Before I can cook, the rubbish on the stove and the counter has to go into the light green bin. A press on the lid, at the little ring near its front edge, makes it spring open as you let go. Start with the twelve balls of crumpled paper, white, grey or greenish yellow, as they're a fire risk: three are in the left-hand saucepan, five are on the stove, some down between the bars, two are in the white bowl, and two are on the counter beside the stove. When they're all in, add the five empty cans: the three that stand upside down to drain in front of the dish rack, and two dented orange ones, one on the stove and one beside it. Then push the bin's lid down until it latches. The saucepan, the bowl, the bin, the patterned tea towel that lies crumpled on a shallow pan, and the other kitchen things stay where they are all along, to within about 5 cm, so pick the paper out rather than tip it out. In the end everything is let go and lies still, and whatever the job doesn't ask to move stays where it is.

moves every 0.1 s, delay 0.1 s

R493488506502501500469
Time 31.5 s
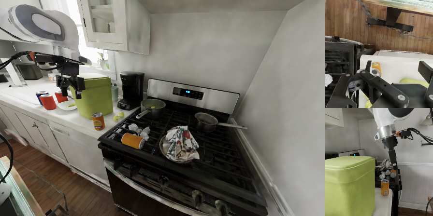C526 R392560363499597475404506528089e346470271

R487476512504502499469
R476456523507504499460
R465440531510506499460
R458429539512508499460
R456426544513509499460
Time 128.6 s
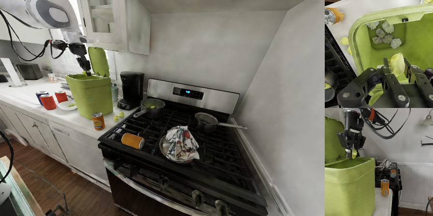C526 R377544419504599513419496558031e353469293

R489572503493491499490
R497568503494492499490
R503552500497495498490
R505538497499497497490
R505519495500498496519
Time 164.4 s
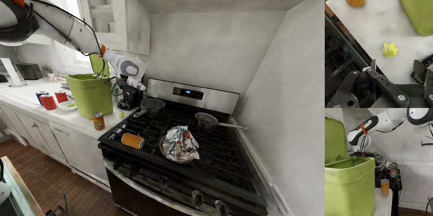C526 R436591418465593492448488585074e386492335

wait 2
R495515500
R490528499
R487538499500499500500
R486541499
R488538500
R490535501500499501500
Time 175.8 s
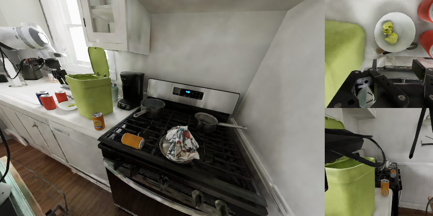C526 R320572434519598506408515536070e349476321

R496565496
R500540497
R501519497
R502504497
R502498497
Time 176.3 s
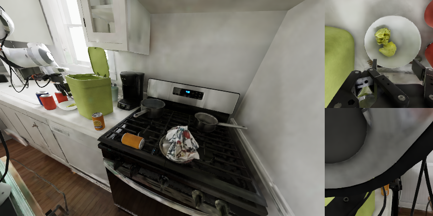C526 R319589434519598506408515535070e349479327

R503497496
R503498495
R503499495
R502499497
R502500498
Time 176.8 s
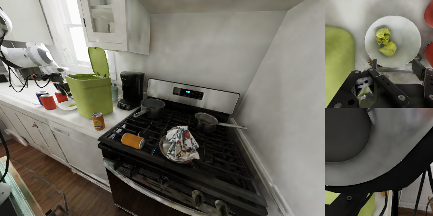C526 R319589433519598508407515535070e349478326

hold
hold
hold
R498501501
R498501501
R498501501
R498501501
R498501501
R498501501
R498501501
R498501501
R498501501
R498501501
R498501501
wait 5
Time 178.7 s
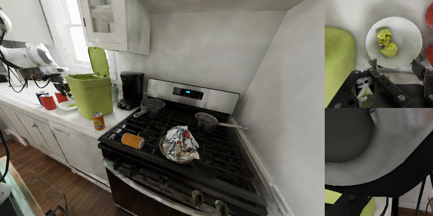C526 R319589433519598508407515535070e349478326

hold
R502513502
R503528502501499500500
R506538503
R510544503
R512541502
R512536502502500499500
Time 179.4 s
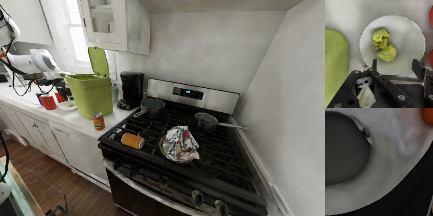C526 R320600435517598507407513534070e350481331

R511528501
R511522500
R510516499
R509513498502500498500
R508508497502500498500
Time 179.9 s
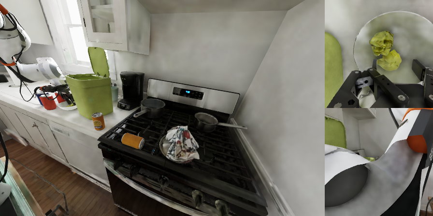C526 R321609436516598508407512534070e350484335

R507505497
R506503497502500498460
R506502497502500498460
R506502496501500498460
R507502496501500498460
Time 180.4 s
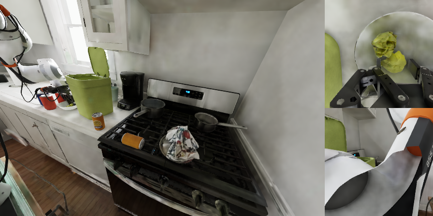C526 R321610436516598509407512534048e350485336

R506501496501500498460
R504499497501500498461
R502498497501500499461
R501497497500500499461
R501497497
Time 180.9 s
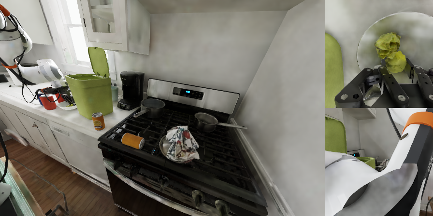C526 R323611436517598510407513534040e350485336

R501498498
R500498499
hold
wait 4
R499485498
R498470496
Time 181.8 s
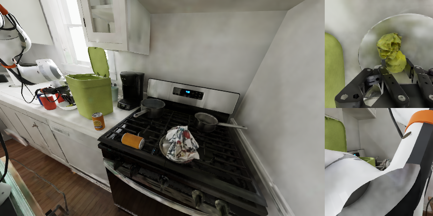C526 R323610435518598510407514534040e350483333

R498448494500501501490
R497432491
R499422491499501503490
R501418492498501503490
R503418495498501504490
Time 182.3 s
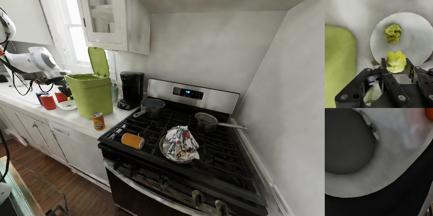C526 R324587434519597511409514538040e350477323

R504421499498501504490
R506424501498500505490
R508427503497500505490
R512429504497500506490
R515429504497500506490
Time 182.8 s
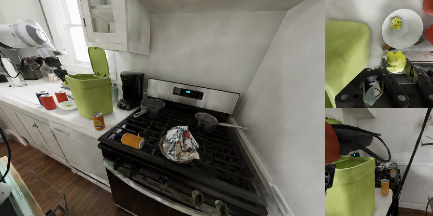C526 R328557432519598511411512543040e350472311

R521434502498500507490
R527439500499500507490
R536451495499499508490
R542461491499499508490
R548479487499499508490
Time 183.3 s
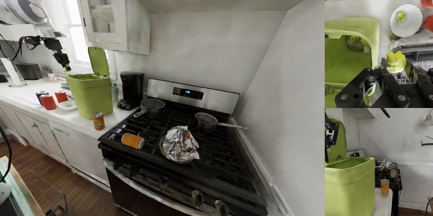C526 R341534430514598511412508547040e352470304

R551491485500499508490
R552512482500499508490
R552528480501499507490
R547546481502498507490
R541557482502498506490
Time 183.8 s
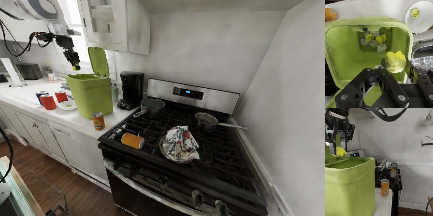C526 R363535424508599510414502550040e354469297

R531567487501498505490
R523572493499499504490
R512571501498498504490
R505567508497498503490
R501554512498497503490
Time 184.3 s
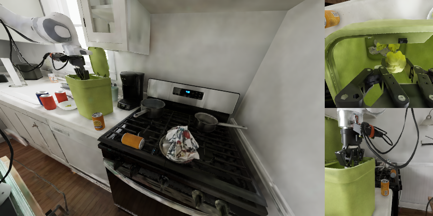C526 R373560418505600507415501552039e355469297

R500543513499497502490
R501526512500497502519
R501514510501498501519
R502506509502498501519
R502503509502498501512
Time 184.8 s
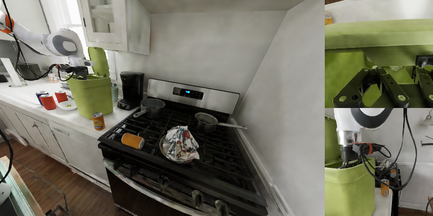C526 R372570419504600504414501552055e356470302

R502503508502498501500
R502503508
R501503507
R499504505
R498503504
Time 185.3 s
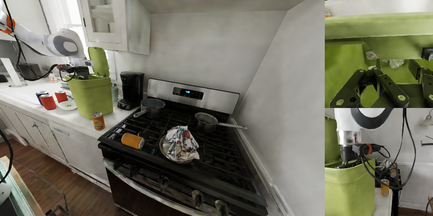C526 R373571421504600506414501551059e357470302

R497502503
R498500502
R499498501
R499498501
R500498501
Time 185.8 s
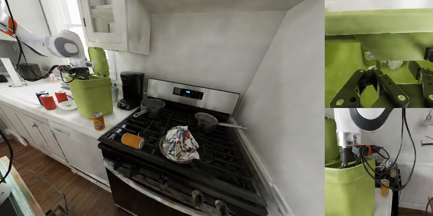C526 R373572421503600506413500550059e357470303

R500498501
R500498501
hold
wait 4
R500485497
R499470495
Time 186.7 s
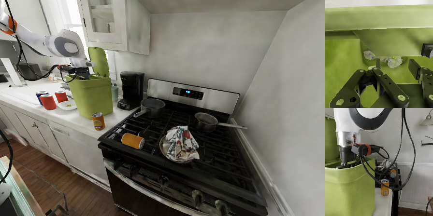C526 R373571422503600507413500550059e356470302

R495448490500499499500
R492432485501498498500
R482423484500496497500
R474421485499496496500
R463433491497495494500
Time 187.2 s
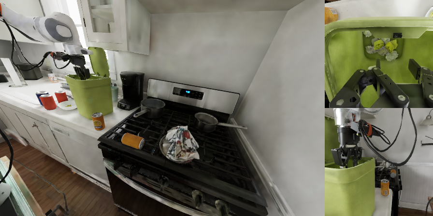C526 R369548419505600507412501548059e354469297

R457446497495495493500
R449466505493496490500
R445480512492497488500
R439499520491498486507
R435512526491498485507
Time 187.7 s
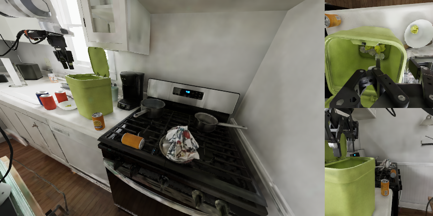C526 R346533418512599501408511538061e351470300

R440527528492499486507
R446537528493499487500
R457552525494499488500
R464562522495499489500
R471572518495499490500
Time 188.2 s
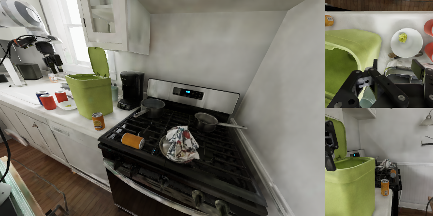C526 R324548425525597492408526529068e348475318

R475578516496499491500
R480581515498498492500
R483583514500498492500
R493574509501499493500
R502565505502499494500
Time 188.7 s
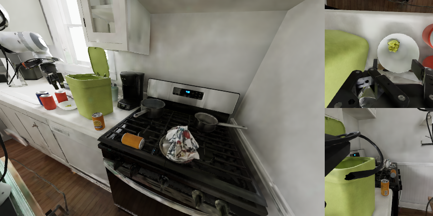C526 R314579428530594485408533523068e346483333

R507539503503500495500
R508518503504501495500
R507503503505501495500
R506497503506501495500
R506497503505501495500
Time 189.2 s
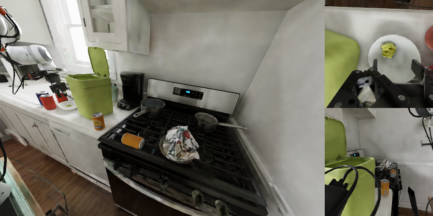C526 R314590428531594483408534522068e345487338

R506497502505501495500
R505498500504501496500
R504498499503500497500
R503499498
R503499498
